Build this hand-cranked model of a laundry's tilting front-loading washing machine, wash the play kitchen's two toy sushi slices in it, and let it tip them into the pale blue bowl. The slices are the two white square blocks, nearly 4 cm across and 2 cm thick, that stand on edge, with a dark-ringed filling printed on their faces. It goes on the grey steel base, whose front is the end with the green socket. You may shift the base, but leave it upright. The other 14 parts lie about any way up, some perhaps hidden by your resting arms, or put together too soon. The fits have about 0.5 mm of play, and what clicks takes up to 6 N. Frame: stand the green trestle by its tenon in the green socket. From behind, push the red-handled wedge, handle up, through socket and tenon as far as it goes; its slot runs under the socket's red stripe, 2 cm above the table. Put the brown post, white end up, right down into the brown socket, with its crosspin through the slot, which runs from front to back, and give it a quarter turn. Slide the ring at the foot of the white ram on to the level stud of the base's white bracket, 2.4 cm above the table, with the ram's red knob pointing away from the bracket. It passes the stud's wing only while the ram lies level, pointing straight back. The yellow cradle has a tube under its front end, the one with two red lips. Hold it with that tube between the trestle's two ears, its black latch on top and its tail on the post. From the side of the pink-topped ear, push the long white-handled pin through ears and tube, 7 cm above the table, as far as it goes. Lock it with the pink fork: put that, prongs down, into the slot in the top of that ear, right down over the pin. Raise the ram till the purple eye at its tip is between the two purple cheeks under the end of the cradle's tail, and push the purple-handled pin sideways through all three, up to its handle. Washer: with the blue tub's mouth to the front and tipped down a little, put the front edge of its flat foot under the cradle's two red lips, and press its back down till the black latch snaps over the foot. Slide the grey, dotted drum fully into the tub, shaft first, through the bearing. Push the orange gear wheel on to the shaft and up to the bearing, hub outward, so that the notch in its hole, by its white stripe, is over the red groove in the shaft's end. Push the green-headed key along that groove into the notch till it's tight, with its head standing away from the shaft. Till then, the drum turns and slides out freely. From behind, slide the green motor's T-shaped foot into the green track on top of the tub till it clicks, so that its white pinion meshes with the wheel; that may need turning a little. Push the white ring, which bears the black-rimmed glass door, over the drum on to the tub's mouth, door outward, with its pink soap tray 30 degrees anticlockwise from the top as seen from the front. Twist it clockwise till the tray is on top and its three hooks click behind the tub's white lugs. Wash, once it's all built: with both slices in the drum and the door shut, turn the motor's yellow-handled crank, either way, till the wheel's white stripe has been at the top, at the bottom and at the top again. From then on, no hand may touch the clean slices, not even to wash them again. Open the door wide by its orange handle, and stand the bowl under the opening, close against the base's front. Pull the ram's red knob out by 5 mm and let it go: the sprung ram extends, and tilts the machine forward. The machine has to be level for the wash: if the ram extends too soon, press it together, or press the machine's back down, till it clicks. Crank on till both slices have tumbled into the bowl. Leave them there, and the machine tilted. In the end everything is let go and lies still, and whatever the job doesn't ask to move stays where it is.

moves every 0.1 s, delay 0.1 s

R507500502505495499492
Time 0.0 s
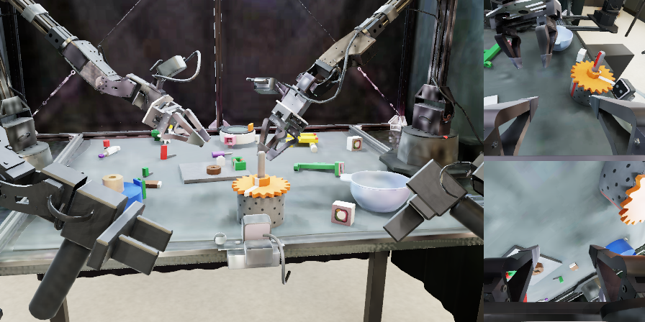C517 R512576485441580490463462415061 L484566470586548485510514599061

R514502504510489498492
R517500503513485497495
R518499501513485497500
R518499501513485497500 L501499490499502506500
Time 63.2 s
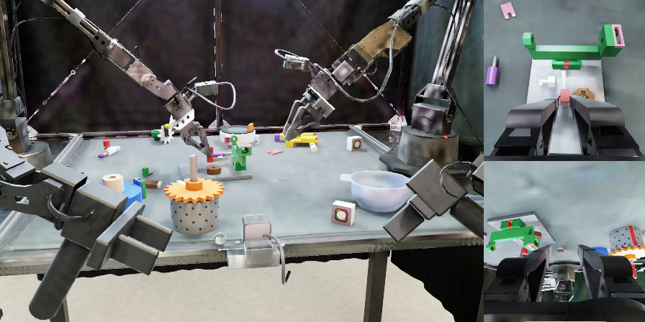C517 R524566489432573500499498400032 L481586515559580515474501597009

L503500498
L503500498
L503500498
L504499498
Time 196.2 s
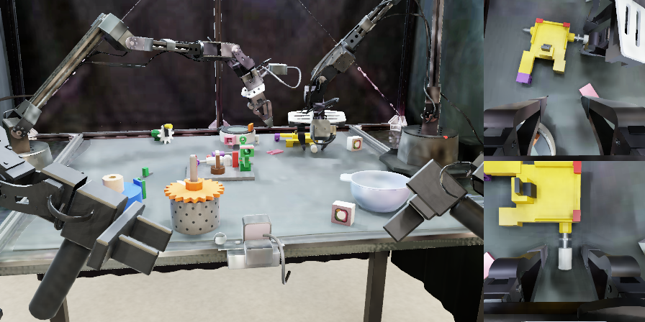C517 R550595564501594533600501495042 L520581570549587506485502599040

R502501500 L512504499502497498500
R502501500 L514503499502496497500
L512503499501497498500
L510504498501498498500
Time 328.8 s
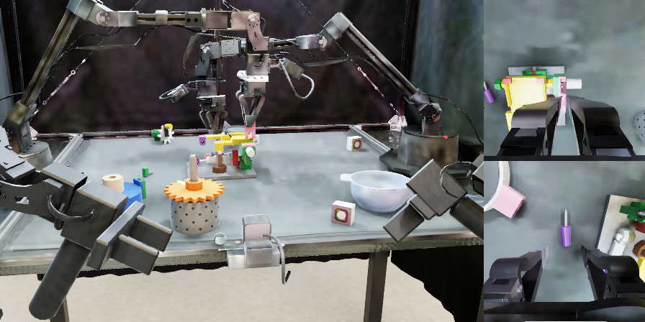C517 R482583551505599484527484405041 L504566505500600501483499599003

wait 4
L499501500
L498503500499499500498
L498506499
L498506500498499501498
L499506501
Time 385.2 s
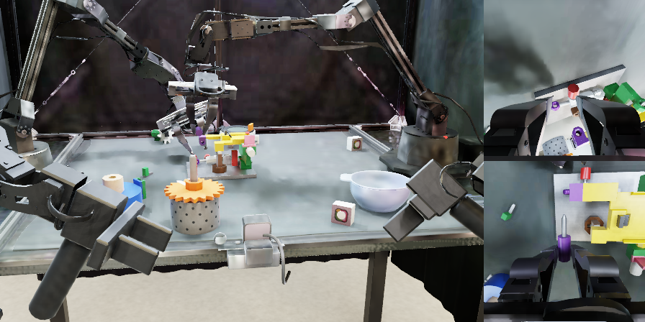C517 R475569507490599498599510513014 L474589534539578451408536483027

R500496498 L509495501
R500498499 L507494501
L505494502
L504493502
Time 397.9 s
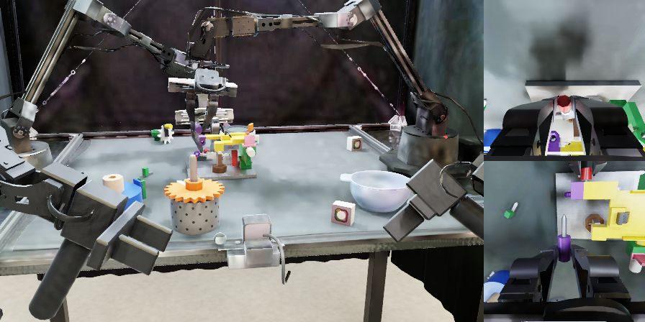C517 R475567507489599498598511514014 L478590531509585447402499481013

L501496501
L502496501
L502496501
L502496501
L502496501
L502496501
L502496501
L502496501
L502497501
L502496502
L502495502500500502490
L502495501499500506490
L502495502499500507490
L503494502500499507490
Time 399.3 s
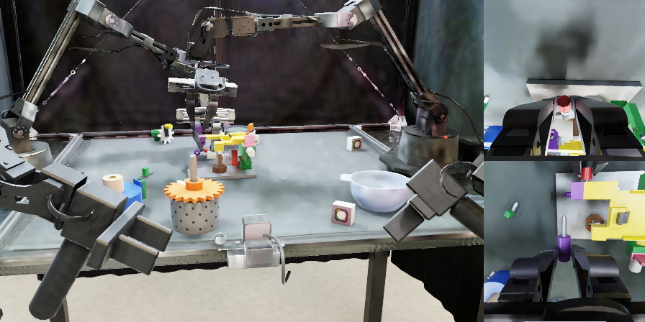C517 R475567507489599498598511514014 L478590531505584447402494482013

L503494502500499507490
L502495502499500508490
L503494502498501507490
L504494503498502507490
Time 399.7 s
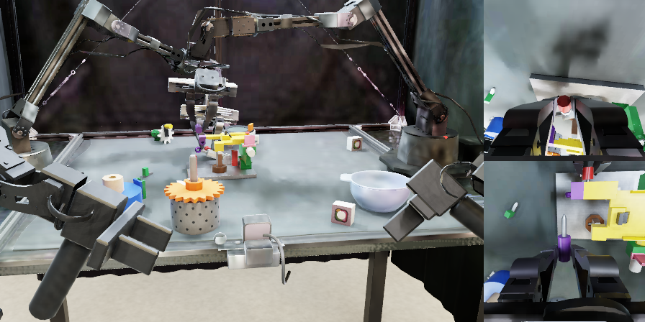C517 R475567507489599498598511514014 L478588531496584445403484482013

L504495503498503507490
L504494504498503507490
L504495504498502507490
L504495503498501507490
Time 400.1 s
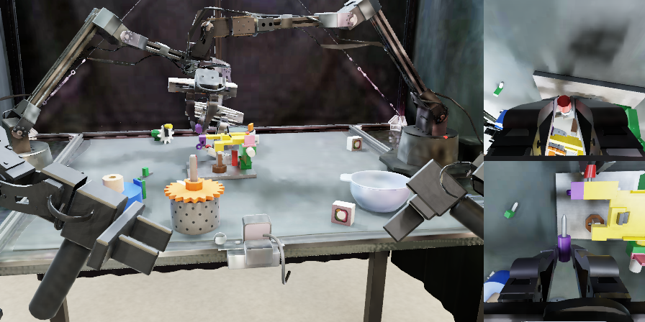C517 R475567507489599498598511514014 L479588531486581442404474487013

L504494502500498506490
L503494500502496505490
L503494500504495506490
L503494500504494506490
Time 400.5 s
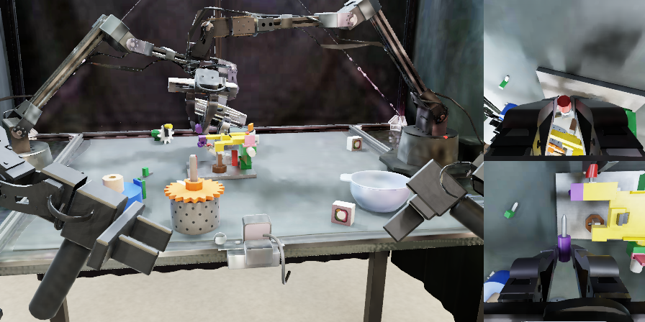C517 R475567507489599498598511514014 L479586531479579442408464485013

L503494499504495506490
L503494499504495505490
L504494499503496504490
L504494499502496504490
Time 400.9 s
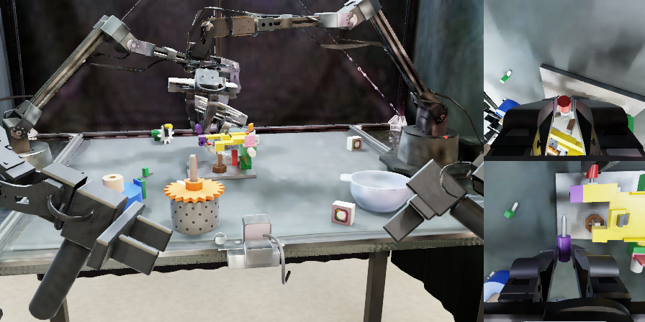C517 R475567507489599498598511514014 L479586531476579443411459480013

L504494500500499503490
L504495501498501501490
L504496501497503499490
L504497503496504497490
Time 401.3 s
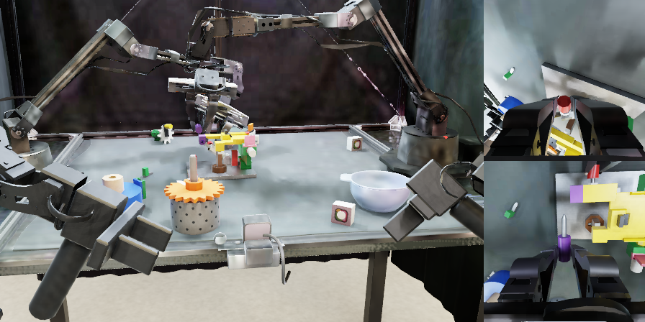C517 R475567507489599498598511514014 L479585531472577443413455481013

L503496502497503496490
L502494501498502495490
L502494501500500494490
L501495500501499494490
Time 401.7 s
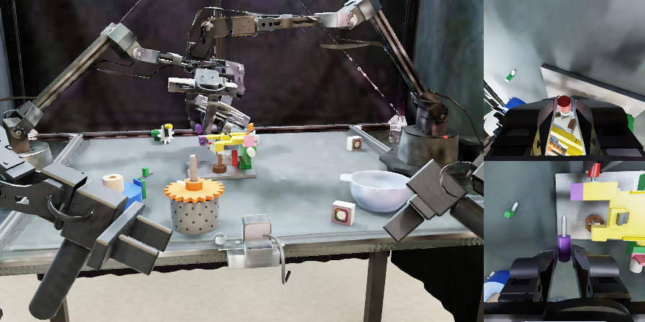C517 R475567507489599498598511514014 L480586531472576441411456486013

L501494500502497494490
L501494499503497494490
L501496500502498496490
L502496500501499497490
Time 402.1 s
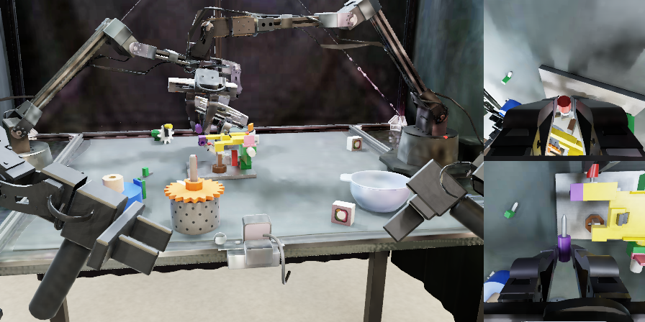C517 R475567507489599498598511514014 L479586531476578442410460484012

L502496501
L502495501
L502496501
L502496501
L502496501
L502496501
L502496501
L502495500
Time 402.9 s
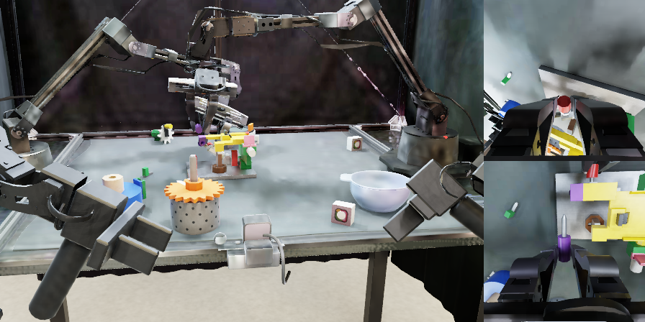C517 R475567507489599498598511514014 L479586531476578442410460484012

L502496500
L502496500
L502495500
L502496500
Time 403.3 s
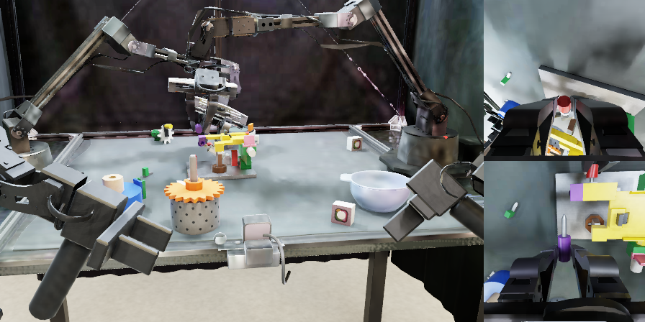C517 R475567507489599498598511514014 L479586531477578442410461483012

L503495501
L502496500
L502493500
L502491500
L503493500
L504495501
L504494501
L504494501
L504495501
L504495501
L504494501
L504494501
L504495500
L504495501
L504496501
L503495501
L503495501
L503495501
L504495501
L504495501
L503496500
L503496501
L503496501
L503496501
L504494500
L505491501501499498490
L504494501
L504498501500500499490
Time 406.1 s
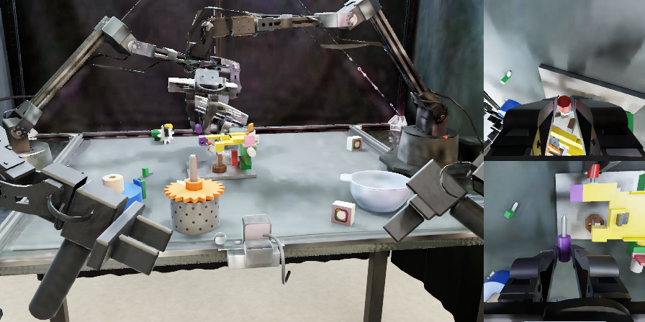C517 R475567507489599498598511514014 L480586531477578442410461483012

L503497501
L503495501
L502496500
L503497501
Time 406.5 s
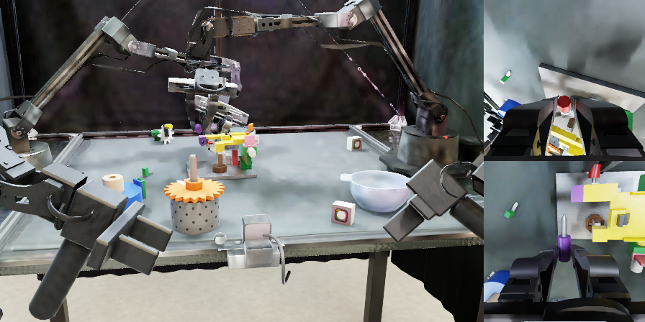C517 R475567507489599498598511514014 L480585531477579443409461483013

L502497501
L502497501
L502497501
L502497501
L502497501
L502497501
L502497501
L502497501
L501497501
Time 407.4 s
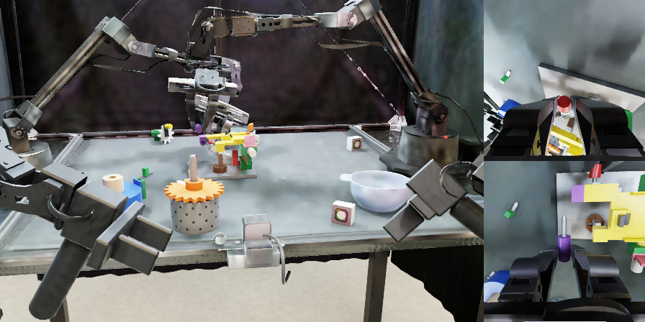C517 R475567507489599498598511514014 L480585531477579443409461483013

L501497500
L501497501
L501497500
L501497501
R500506501501500497490 L501497500
R502513501502500493490 L501497500
R502518501502500491490 L501497500
R503522501502500490490 L501497500
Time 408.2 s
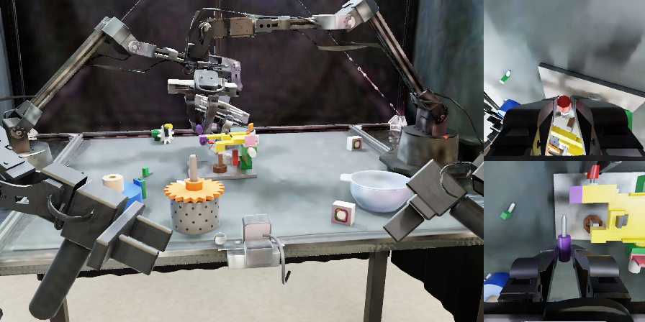C517 R476569507493600499599507514014 L480585531477579443409461483013

R503521500502500491490 L501497500
R503519500502500492490 L501497500
R502514499501500494490 L501497501
R502512500501500495490 L501497501
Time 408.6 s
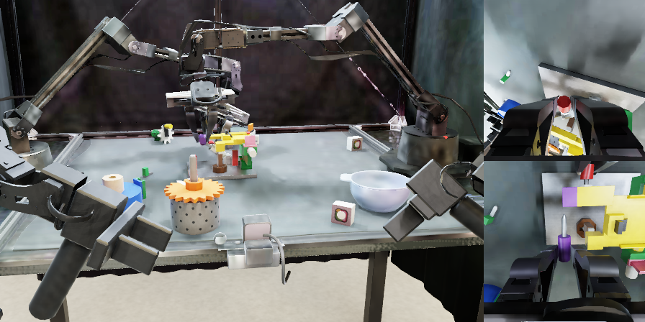C517 R477574508503600500599497514014 L480585531477579443409461483013

R502511500501500495490 L501498501
R501510500501500496490 L501498501
R501510500501500497490 L501498500
R501509500501500497490 L501498500
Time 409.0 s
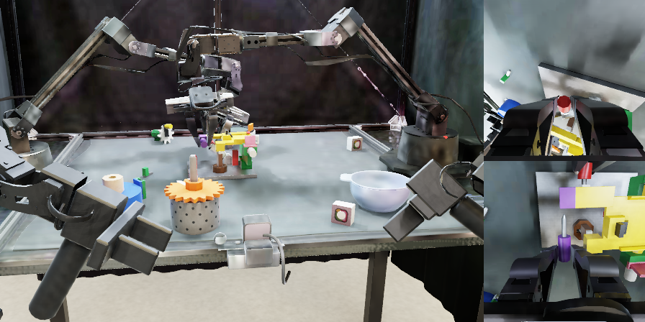C517 R478576508508600501599492514014 L480585531477579443409461483013

R502509501500500497490
R502509501500500497490 L501498500
R501507502 L501498500
R501506501
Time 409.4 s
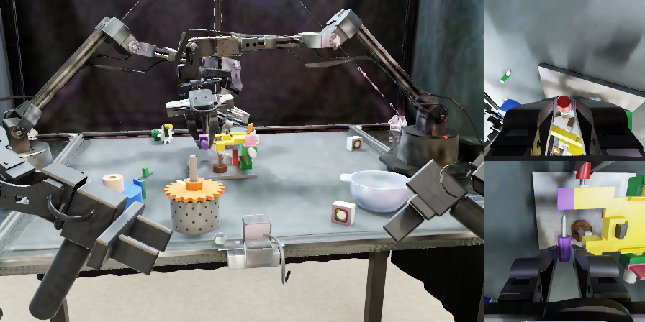C517 R479578508510599502599490514014 L480585531477579443409461483013

R500505500
R499504500
R499504500
R500504500
R500505500
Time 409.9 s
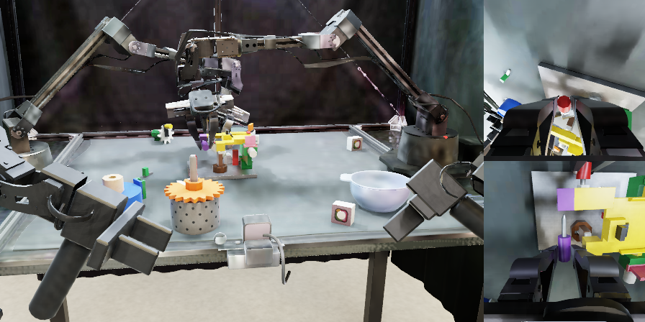C517 R479578508510599502598489514014 L481585531477579443409461483013

R500504500
R499504500
R500504500
R500505500
R500504500
R500504500
R500504500
R500505500
R500504500
R500504500 L499500500
R500502500 L498500500
R500502500 L498500500
L498501500
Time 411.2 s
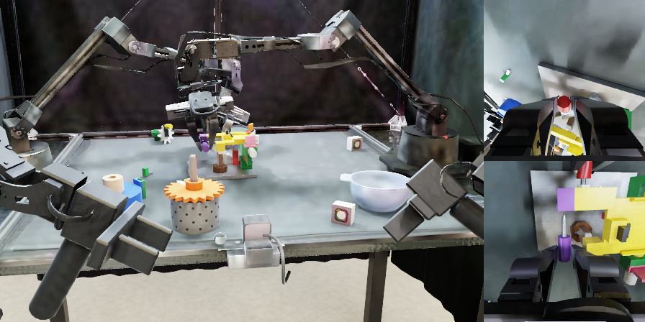C517 R479579508511599502598489514014 L481585531477579443409462483013

L497502499
L497502499
L497502500
L498502500
L498501499
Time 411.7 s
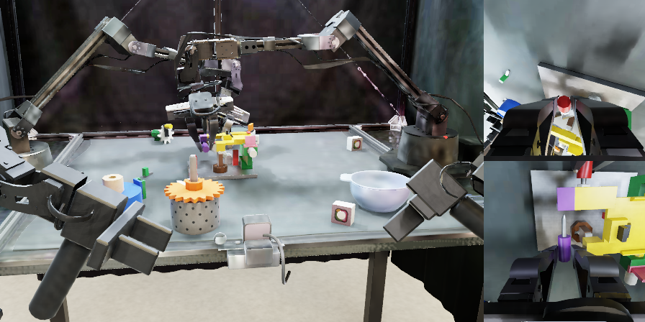C517 R479579508511599502598489514014 L481585531478579442409462483013

L498502499
L498501500
L497502500
L498501500
L497502500
L498501500
L498502500
L498501500
L498501500
L498501500
L498501500
L498502500
L498502500
L498500500
L498500499
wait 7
R499500501
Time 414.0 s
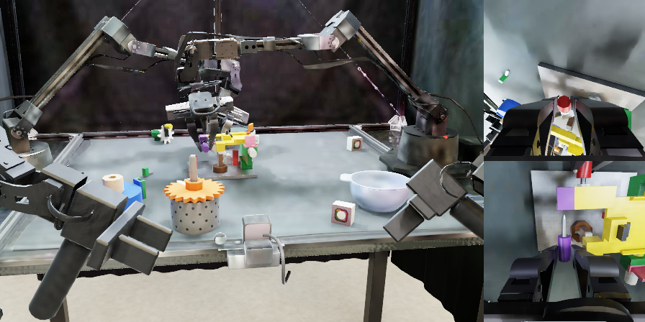C517 R479579508511599502598489514014 L481585531478579442409462483013

R498501503
R498501504
R499500504
R500499504
R500499504
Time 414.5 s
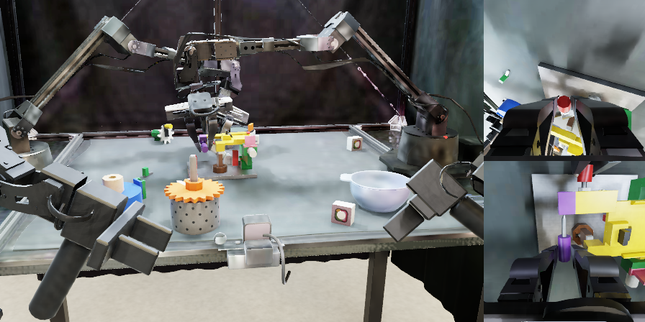C517 R478579509511599501598489514014 L480585531478579442409462483013

R500499504
R500499504
R499499505
R499499504
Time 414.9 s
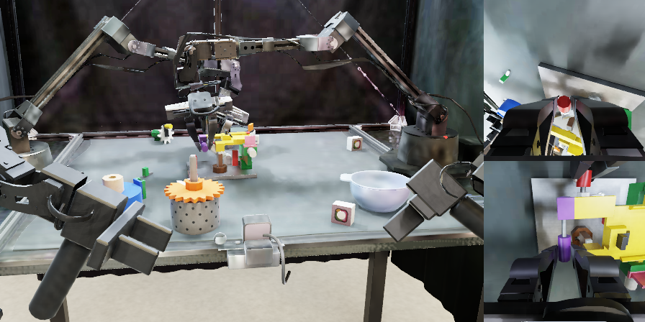C517 R478579510511599501598489514014 L480585531478579442409462483013

R500500505
R500500505
R500500506
R499500507
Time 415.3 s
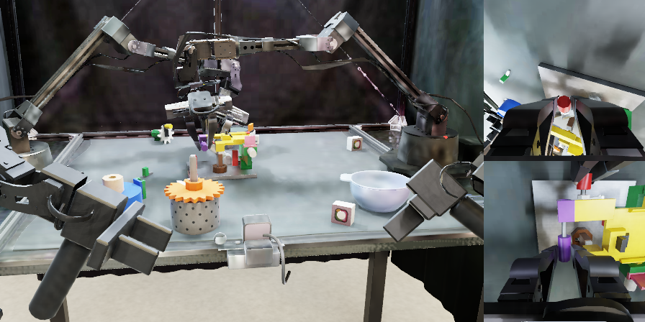C517 R478579511511599501598489514014 L480585531478579442409462483013

R500500508
R499500508
R500501508
R500500508
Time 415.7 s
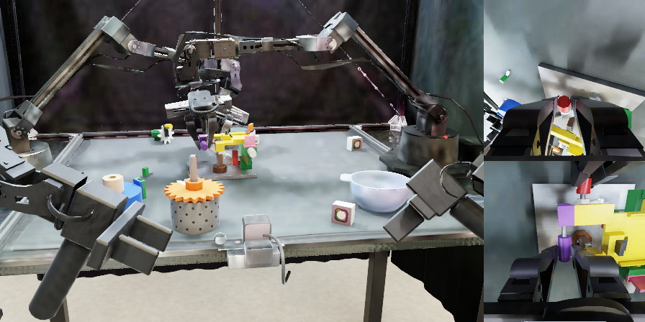C517 R478579512511599501598489515014 L480585531478579442409462483013

R500500507
R500500506
R500500506
R500500506
R500500506
R500500507
R500500506
R500501506
R500500506
R500500506
R500501506
R500501506
R500500506
R499502507
R498503509
R498502510
